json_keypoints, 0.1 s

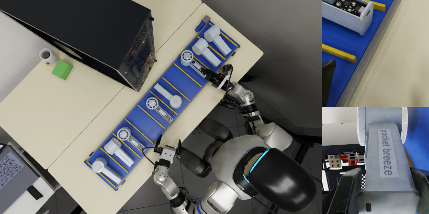R 327 -212 70, 98 16 -9, -9 0 -100, 37. L 227 123 68, 39 -78 -49, -90 -44 -1, 82. Camera 329 79 867, 4 -4 -100, -73 -69 0
{"right": {"points": [208.7, -231.4, 80.3, 329.2, -211.9, 97.8, 324.0, -211.8, 41.4]}, "left": {"points": [179.7, 216.6, 126.8, 181.2, 100.5, 67.5, 272.4, 145.6, 68.7]}}

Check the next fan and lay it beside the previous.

{"right": {"points": [209.3, -228.7, 74.0, 328.9, -209.2, 82.1, 325.7, -208.9, 45.8]}, "left": {"points": [179.8, 216.6, 126.8, 181.3, 100.6, 67.5, 272.5, 145.7, 68.8]}}
